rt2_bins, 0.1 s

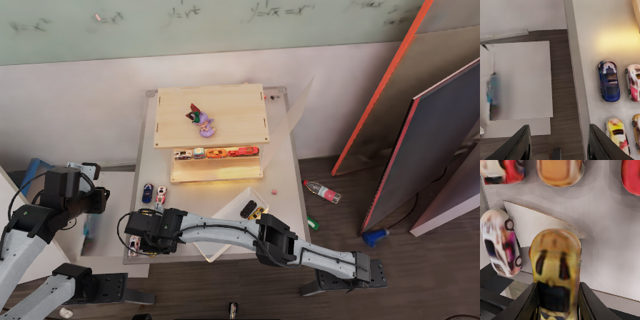R 108 203 45, -2 41 -91, -6 -91 -41, 28. L 242 344 163, 58 -6 -81, -10 -99 0, 40. Camera -93 -42 956, 47 -3 -88, -5 -100 1

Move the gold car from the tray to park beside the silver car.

0 128 128 128 128 128 129 209 128 128 128 128 128 128 148
